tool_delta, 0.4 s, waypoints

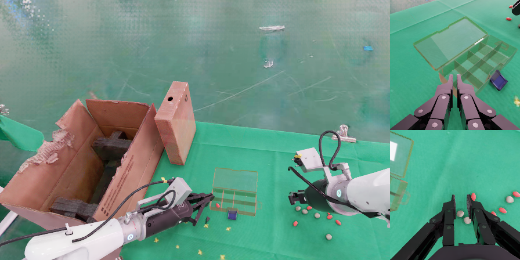R 213 678 313, -9 89 44, 98 0 19, 19. L -40 685 322, 70 52 49, 57 0 -82, 4. Camera 725, -9 75 66, 99 12 0

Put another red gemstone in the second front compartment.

R495528506496494507501 L493501500500498500499
